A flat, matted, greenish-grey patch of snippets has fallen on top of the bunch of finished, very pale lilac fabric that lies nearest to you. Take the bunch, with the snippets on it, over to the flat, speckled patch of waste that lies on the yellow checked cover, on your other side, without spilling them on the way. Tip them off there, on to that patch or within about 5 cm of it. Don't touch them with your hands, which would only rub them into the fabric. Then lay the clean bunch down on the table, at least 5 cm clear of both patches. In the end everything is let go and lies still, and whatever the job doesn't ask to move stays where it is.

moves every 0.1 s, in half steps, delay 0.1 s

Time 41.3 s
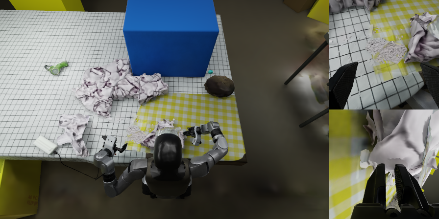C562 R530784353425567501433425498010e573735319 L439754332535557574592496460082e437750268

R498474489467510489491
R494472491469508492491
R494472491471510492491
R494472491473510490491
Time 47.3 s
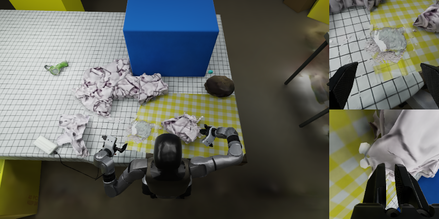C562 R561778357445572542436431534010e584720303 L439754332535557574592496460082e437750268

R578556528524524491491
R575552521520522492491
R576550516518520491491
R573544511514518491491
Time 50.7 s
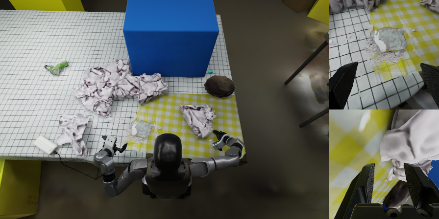C562 R586788358462565566439429536037e584727302 L439754332535557574592496460082e437750268

R515436468
R513430468
R510422469
R511418467
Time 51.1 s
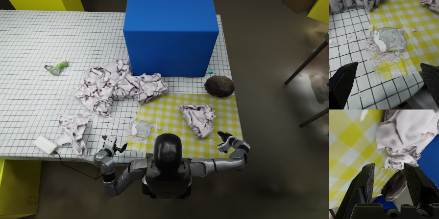C562 R590774351462565566439429535037e585717296 L439754332535557574592496460082e437750268

R504446480
R496478491
R494496499
R498496502
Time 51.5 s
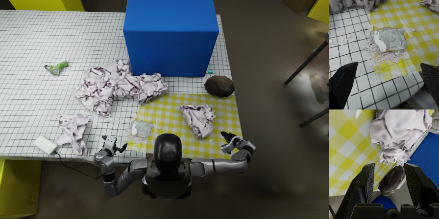C562 R590769349461564566441428535037e585712294 L439754332535557574592496460082e437750268

R502496500
R502496500
hold
hold
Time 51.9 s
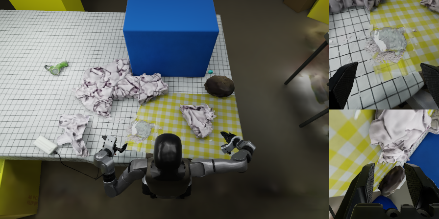C562 R590769349461564566441427535037e585712294 L439754332535557574592496460082e437750268

hold
hold
hold
hold
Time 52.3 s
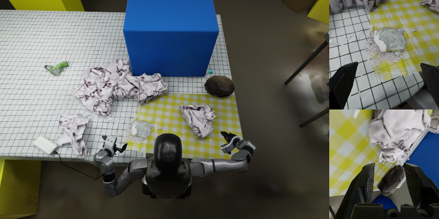C562 R591769349461564567441427535037e585712294 L439754332535557574592496460082e437750268

hold
hold
hold
hold
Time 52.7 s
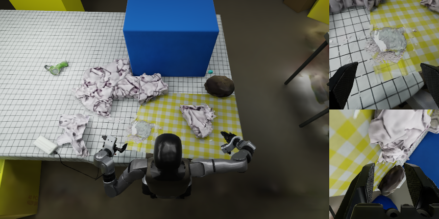C562 R590769349461564566441427535037e585712294 L439754332535557574592496460082e437750268

hold
hold
hold
hold
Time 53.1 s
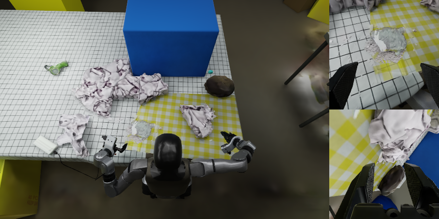C562 R590769349461564566441427535037e585712294 L439754332535557574592496460082e437750268

done
